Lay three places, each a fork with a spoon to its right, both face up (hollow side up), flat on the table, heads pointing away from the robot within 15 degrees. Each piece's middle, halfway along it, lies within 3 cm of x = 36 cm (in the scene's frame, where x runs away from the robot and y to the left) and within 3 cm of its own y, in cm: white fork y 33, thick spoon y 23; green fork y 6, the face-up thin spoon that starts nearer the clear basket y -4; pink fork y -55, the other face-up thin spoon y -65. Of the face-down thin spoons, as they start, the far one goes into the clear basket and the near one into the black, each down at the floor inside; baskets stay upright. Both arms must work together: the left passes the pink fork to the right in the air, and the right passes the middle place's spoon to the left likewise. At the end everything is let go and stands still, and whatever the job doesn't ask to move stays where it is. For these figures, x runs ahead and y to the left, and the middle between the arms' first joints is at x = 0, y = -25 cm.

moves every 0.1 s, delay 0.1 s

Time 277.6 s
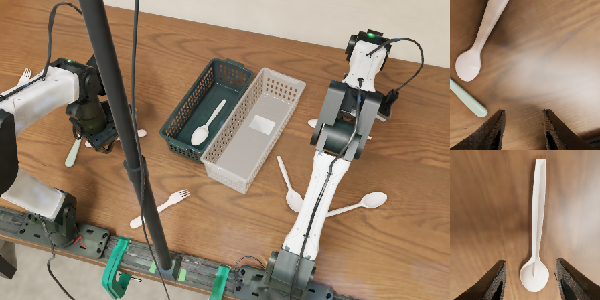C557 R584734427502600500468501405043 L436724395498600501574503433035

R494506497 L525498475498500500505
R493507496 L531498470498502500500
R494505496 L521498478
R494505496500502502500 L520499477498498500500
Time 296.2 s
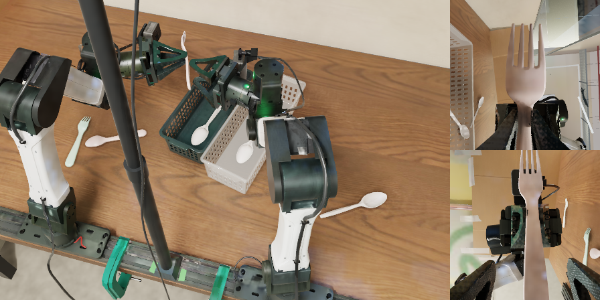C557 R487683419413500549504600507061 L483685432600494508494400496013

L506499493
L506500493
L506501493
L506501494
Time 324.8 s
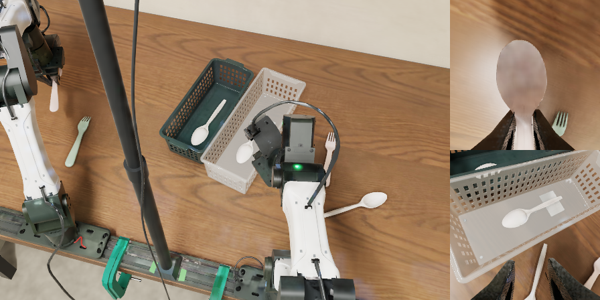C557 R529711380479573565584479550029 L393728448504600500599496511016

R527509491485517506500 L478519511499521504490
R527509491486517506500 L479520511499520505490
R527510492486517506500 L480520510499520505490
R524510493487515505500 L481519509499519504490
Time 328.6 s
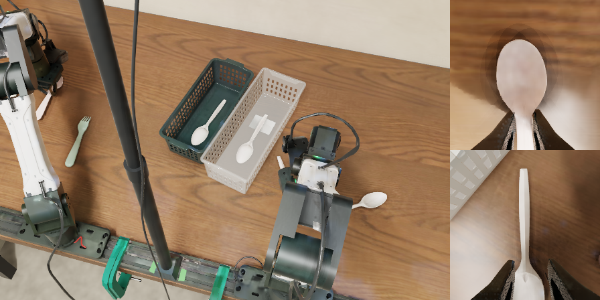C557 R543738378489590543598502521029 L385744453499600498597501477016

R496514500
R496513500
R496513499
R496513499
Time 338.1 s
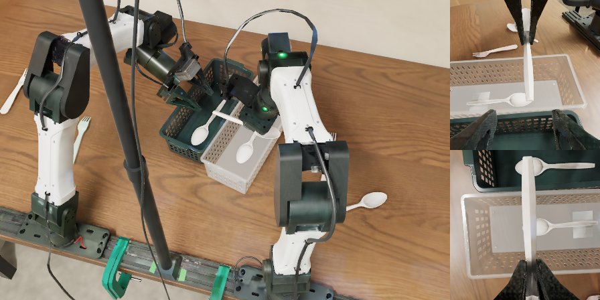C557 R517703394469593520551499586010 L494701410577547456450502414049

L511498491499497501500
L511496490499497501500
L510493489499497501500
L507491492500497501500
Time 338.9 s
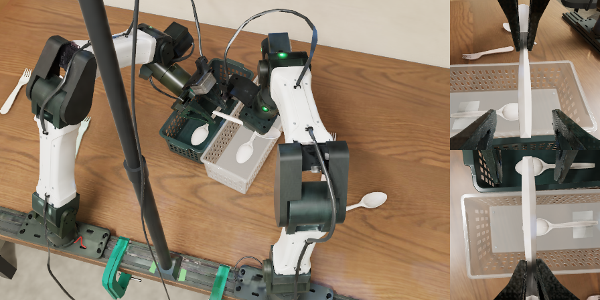C557 R517703394469593520551499586010 L502706404576547456450499413049

L504491496
L501490497
L499489499
L498489500502498500500
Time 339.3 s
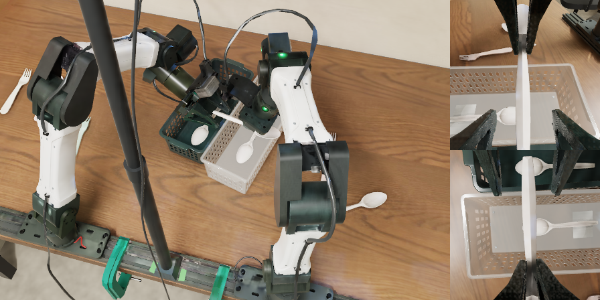C557 R517703394469593520551499586010 L503707403576547455450497413049

L498489501503498499500
L498489501503498499500
L498491501503498500500
L498496501
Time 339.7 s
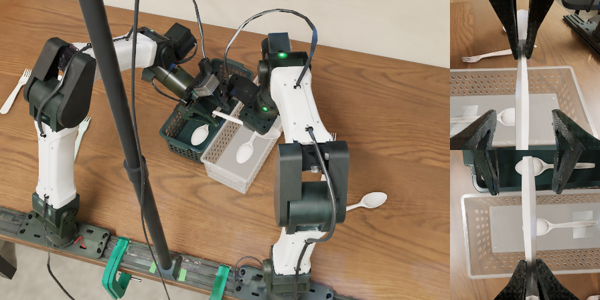C557 R517703394469593520551499586010 L503705403577547457451499413049

hold
L499503501
L500502501
hold
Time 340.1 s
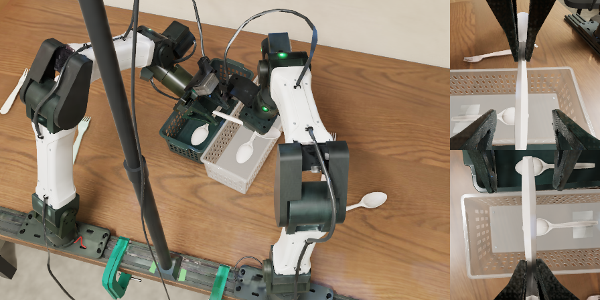C557 R517703394469593520551499586010 L503704403577548458452500412049

hold
hold
hold
L500500500500501499460
L500500500500501500460
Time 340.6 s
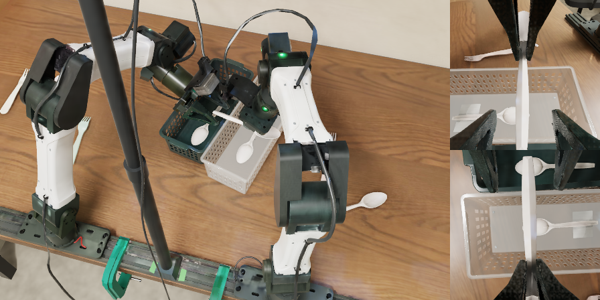C557 R517703394469593520551499586010 L503704403577548458452500412039

L500500500499500500471
L500500500499500499489
L500500500499500499490
L500500500499501500490
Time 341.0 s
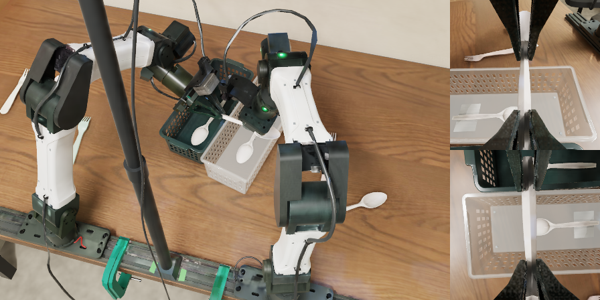C557 R517703394469593519551499586010 L503704403577548458452500412010

L500500499499501500490
R501500501501500500537
R501500501501500500537
R501500501500500500525
L502499502
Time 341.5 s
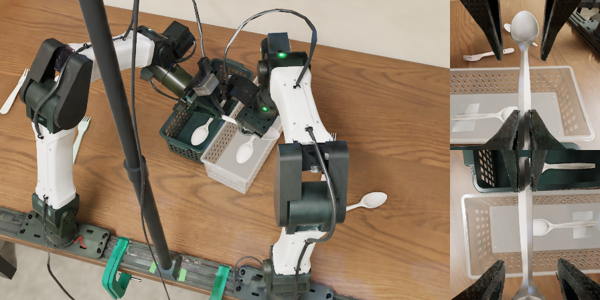C557 R517703394469593520551499586045 L503704403577548458452500412010

L502500502
L501501501
R503490497 L500502500
R507479495
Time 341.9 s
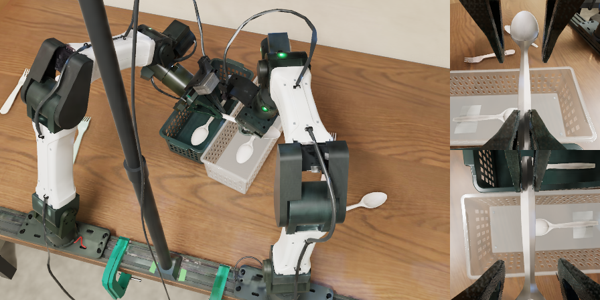C557 R517703393469593519551499586046 L503704403577548457451500413010

R517473491500504501500 L492497504500499500490
R526472488501508501500 L483494508
R528481486500514501500 L475493512501491499490
R525485487500518501500 L471493516503483498490
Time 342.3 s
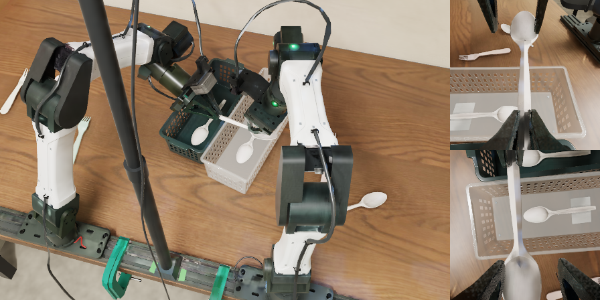C557 R524696390471594518558502582046 L500703405577548458453498412010

R524493487499522501500 L465494509500477501490
R525501485496525502500 L464489505496475503490
R525508481494527502500 L463491505495473504490
R524513481493528502500 L462498507493472505490
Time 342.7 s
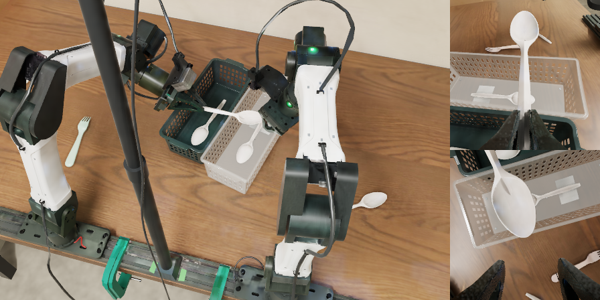C557 R531694389474594523572503569046 L491702407585546475470504405010

R524514482493528502500 L462502506492471506490
R524514482493528501500 L462503508493471506490
R524515482493528501500 L462504508493470505490
R523515482493528501500 L461505509494470505490
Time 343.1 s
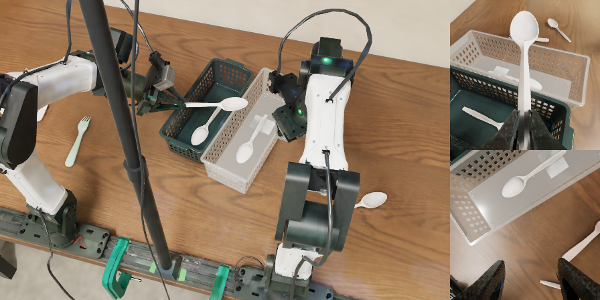C557 R538697386479595524588508547046 L481701409588546496495501400010

R524515482493528501500 L461508509494470504490
R524515482494528501500 L462510510495470504490
R524516482494528501500 L462514510495469504490
R523516481494528501500 L462516510495469504490
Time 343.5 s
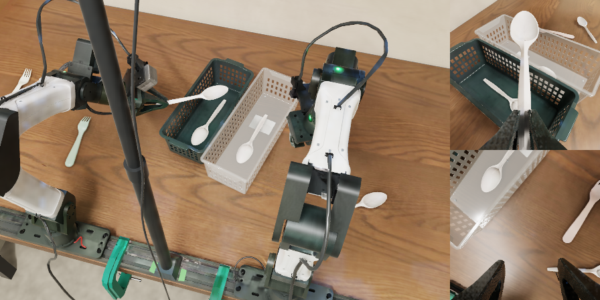C557 R545701383485596523597511521046 L471702411586548518521498402010

R522515481494528501500 L463520510495468504490
R522515481494528501500 L464523511495468503490
R523515482494528501496 L465527510495468503490
R523516481493528501500 L466529510495467503490
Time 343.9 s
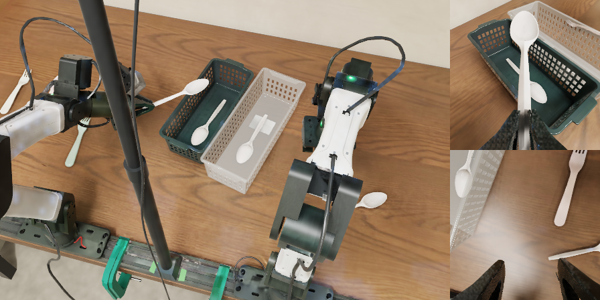C557 R553705381490597521599513489045 L461708413577550540548497412010

R522517481493528501500 L468531509496467503490
R522519481492528502500 L469532510496466503490
R522520481492528502500 L471534508496466502490
R522522481492528502500 L473535507496466502490
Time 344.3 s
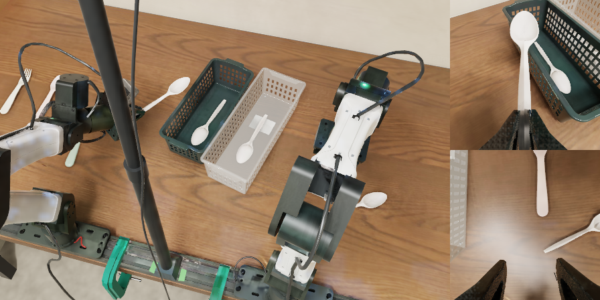C557 R561708378495598519592512463043 L455717415563552558570497428010

R521522481491528502500 L473536506496466502490
R520522480491528503500 L472537506495465502490
R520522481491528503500 L471540505495464502490
R520522481492528502500 L470538505496463502490
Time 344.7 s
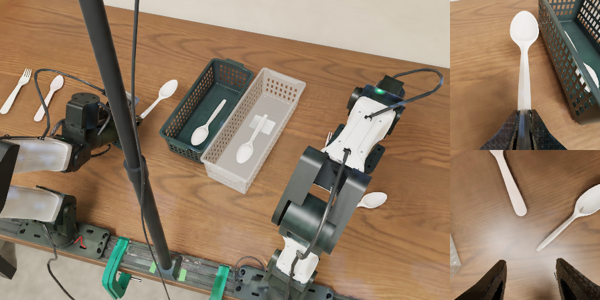C557 R569712376498599514578511438043 L453726416547553571585496447010

R519522481492527502500 L471543503496468502490
R517522481492526502500 L472543502497472502490
R512519483493521502500 L474539499497478503490
R511520483492521502500 L478524496497483503490
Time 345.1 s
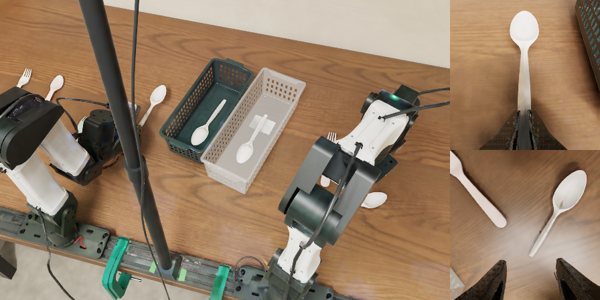C557 R576716374499599511562509422043 L450738418532555577593495465010

R512521483492522502500 L482509497499488502490
R510519484493519502500 L486499499502491501490
R506519486495514501500 L487499499502492501490
R503518488496511500500 L488499498501493501490
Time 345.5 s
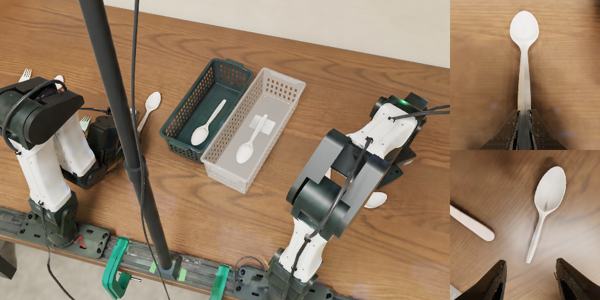C557 R580720372499600506547506412043 L448742418526557578596496471010

R501520487495508501500 L488499498501493501490
R500520487494507502500 L491498499501494500490
R500519487495507502500 L492498499501496500490
R499518487495506502500 L495498500
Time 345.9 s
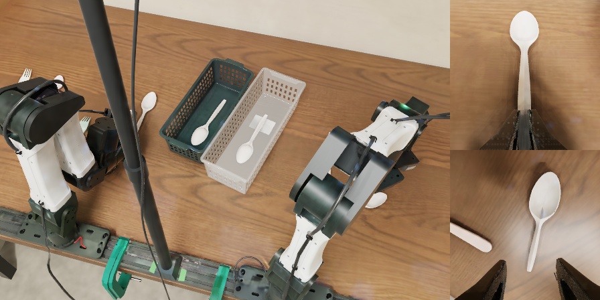C557 R582723372500600506541505409043 L446742417522557579597496475010

R498517487495506502500 L498498500
R498517487495505502500 L500498501
R497514487496504501500 L500498501
R497511487496504501500 L501498501
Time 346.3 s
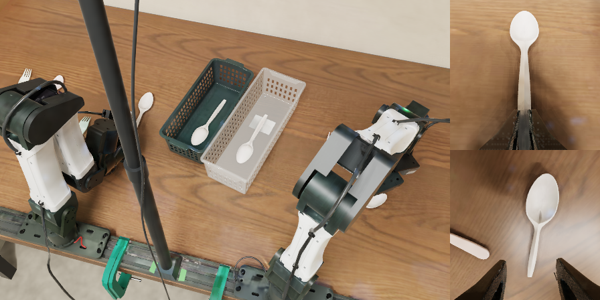C557 R583726372500600505537505407043 L445742417521557579597497477010

R497509488496503501500 L502498501
R497508489496503501500 L502499501
R497508489496502501500
R497508489496502501500
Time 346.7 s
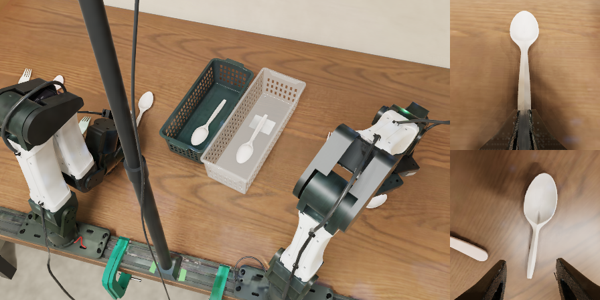C557 R583727371500600504536504407043 L445742417521557580597497477010

R497507491497501501500 L502500500
R498504494 L502500500
R499502497
hold
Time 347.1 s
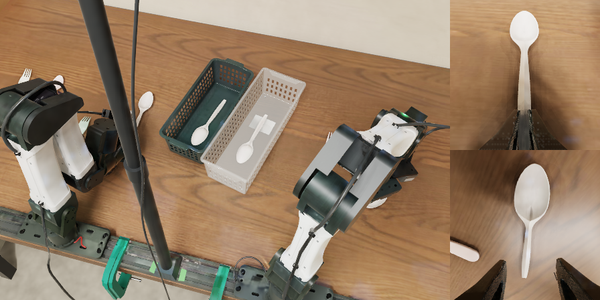C557 R582728369499600501535502406043 L445742417521557580597497477010

hold
hold
L501500500500500500516
L501500500500500500516
L500500501500500500513
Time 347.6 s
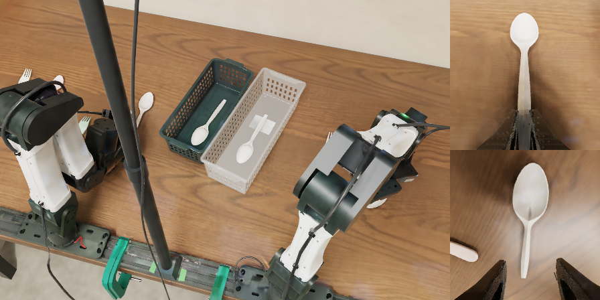C557 R582729369499600501535501406043 L445742417521557580597497477018

hold
hold
hold
L501488500
L501477500
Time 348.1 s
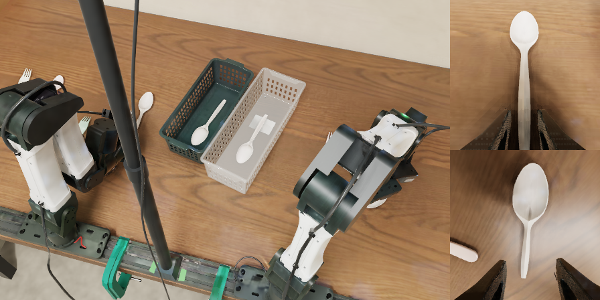C557 R582729369499600501535501406043 L445742417521558579597497477025

R500502501 L495461504499499499500
R500504501500501500500 L489455506496499500500
R499508500500502500500 L483459508491498500500
R498511500 L482466509487499501500
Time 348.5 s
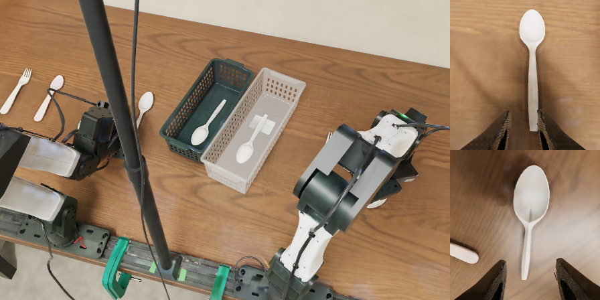C557 R583729369500600502535502406043 L441735415517567573598498479025

R498514500499503501500 L481476507484500502506
R497514500499503501500 L480480505483501502506
R497514500499504501500 L479482504482501502506
R497514501499503501500 L478486504481502503500
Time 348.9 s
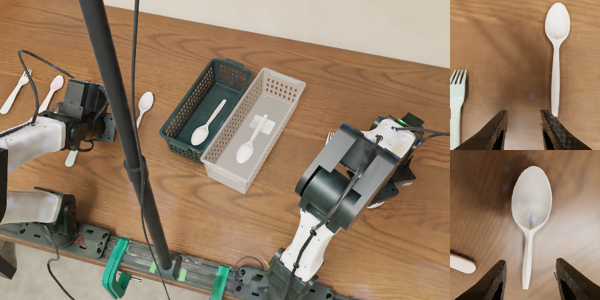C557 R583733369500600502532502405043 L433728415511582556599497485032

R497514501499503501500 L477490503480502504505
R496514501499503501500 L475491503480502504500
R496513501499503501500 L474492504480502504500
R497514501499503501500 L473493504480501504500
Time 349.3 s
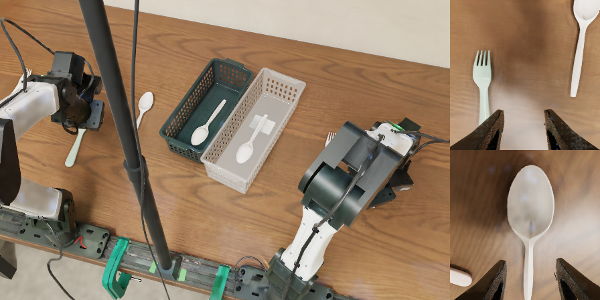C557 R583738369500600502529502404043 L423724415506595529599497489037

R497514500 L473496503481501504500
R496513500 L474498502482501504500
R496509500 L479499502486502503500
R497507501 L483504502491502503500
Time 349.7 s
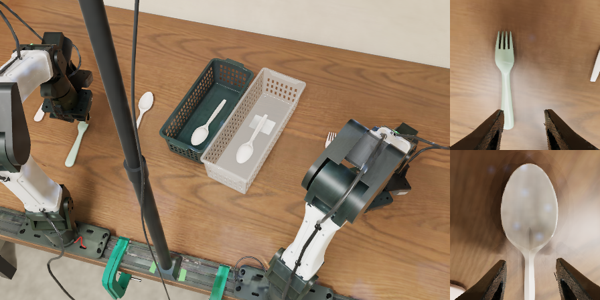C557 R583742369500600502527502404043 L417724415503599510600498491037

R497506501 L486507501494502503500
R497506501 L488509498494501503500
R497506501 L488509498494501503500
R497505501 L488508498494500503500
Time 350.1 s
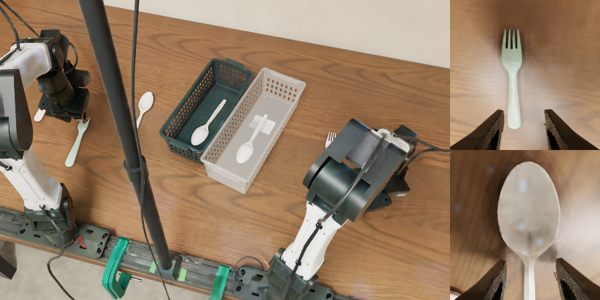C557 R583743369500600502527502404043 L414726416503600504599497490037

R497505501 L488508498494500503500
R497505501 L488508498494500504500
R497504501 L489506498495501503500
R497503501 L490503498497501503500
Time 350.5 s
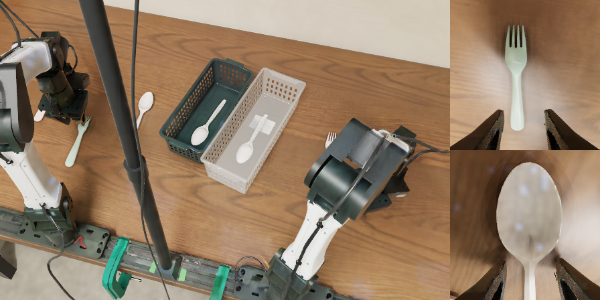C557 R583744369500600502527502404043 L413728416502600500599498490037

R497503501 L491501498498501503500
R497503501 L492501498498500503500
R497503501 L492501498497500503500
R497503501 L493501498497500502500
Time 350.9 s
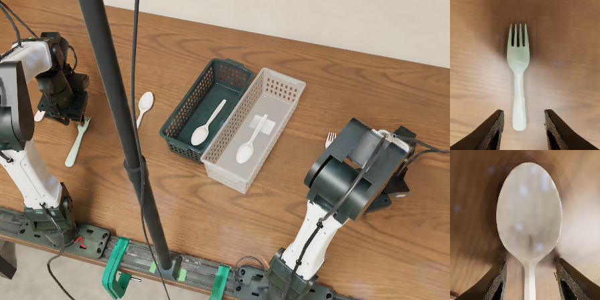C557 R583744369500600502527502404043 L412729416502600499599498490037

R497503501 L494501499
R497503501 L496501499
R497503501
R497503501
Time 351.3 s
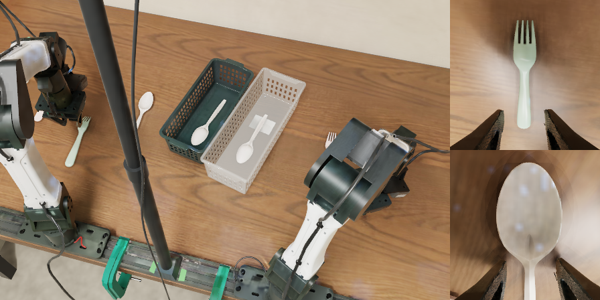C557 R583744369500600502526502404043 L411729416500600498599500490037

R497503501
R497503501
R497503501
R497503501499500501460
R497503501499500501460
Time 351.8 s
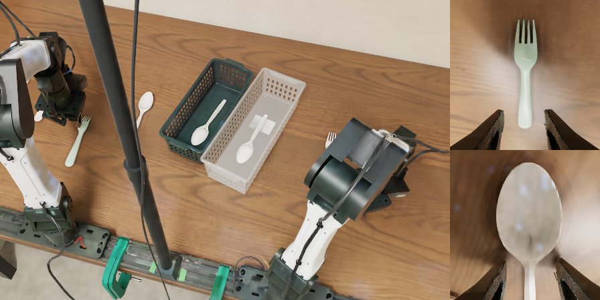C557 R583744369500600502526502404031 L411729416500600497599500490037

R496503501500500501482
R496503501499500501490
R496503501499499501490
R497503501500499501490
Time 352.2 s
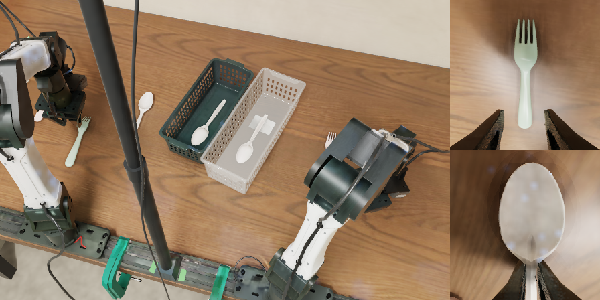C557 R583744369501600502526501403011 L411729416500600497599500490037

R496493500
R496482500
R500469508500496501490
R508456518503493499490
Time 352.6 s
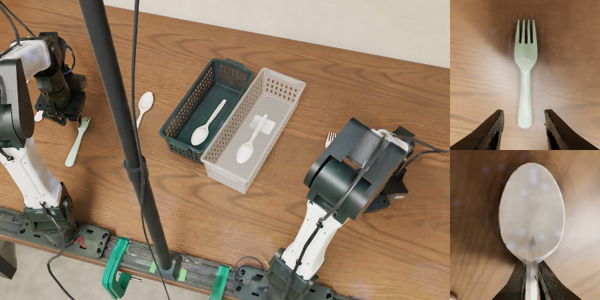C557 R581743367497600498526498404011 L411729416500600497599500490037

R519458532507486496490 L501502500
R520467533508480496490 L501504501
R516478531506475497490 L501508501
R514486530504473499490 L501512500
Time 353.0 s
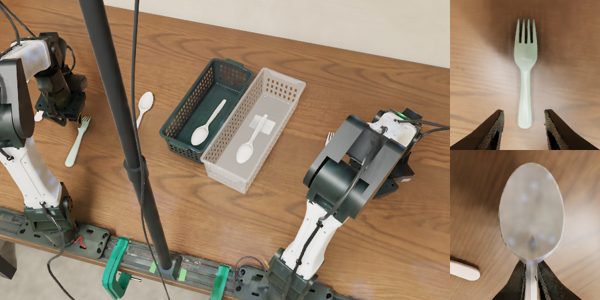C557 R584734373498600499537499407011 L411729416500600497599500490037

R513489529504472499490 L501514501
R514489530505472499490 L502517498
R513490529504472499490 L502519495
R514491530504471499490 L502519494
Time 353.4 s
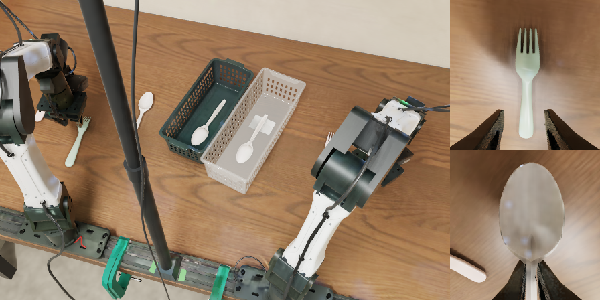C557 R587734380498600499561500421011 L410733418500600498599500490037

R513492529504471499490 L503519494
R513492529504471499490 L503519494
R513493529504471499490 L503519493
R513495529504471499490 L503519493
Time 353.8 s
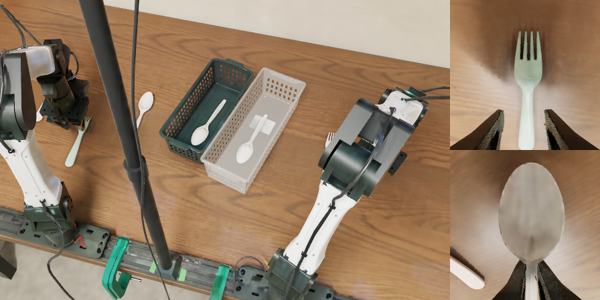C557 R590736387497600498580501440011 L410737418500600498599500490037

R512498528504471500490 L503518493
R511499527504472500490 L503518493
R508496520504479500490 L503514493
R506498515504485499490 L503512493
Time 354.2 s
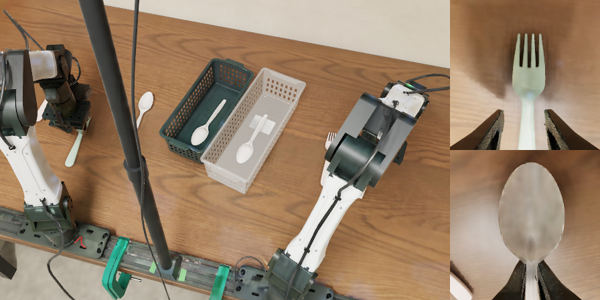C557 R592739392497600498591502458011 L410741418500600498599500490037

R505499513504490499490 L503510494
R505501512504492499490 L503510493
R505502512504493499490 L503510493
R504501511504494499490 L503509493
